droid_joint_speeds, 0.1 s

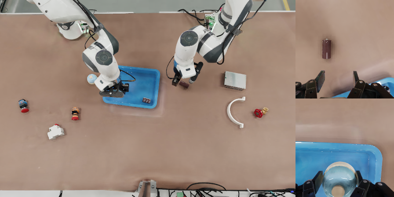R joints 20 26 16 -117 -16 144 52, 483 -161 76, 3 0 -100, -5 -100 0, 66. L joints -17 14 -23 -128 13 143 -112, 429 182 125, 5 2 -100, 90 -44 4, 56. Camera 865 29 1044, -33 -2 -94, -1 100 -1

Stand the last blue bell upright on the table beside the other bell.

[-0.22, -0.23, -0.02, -0.28, 0.13, 0.07, -0.31, 0.70, -0.14, 0.21, 0.02, 0.30, 0.17, -0.09, -0.28, 0.32]
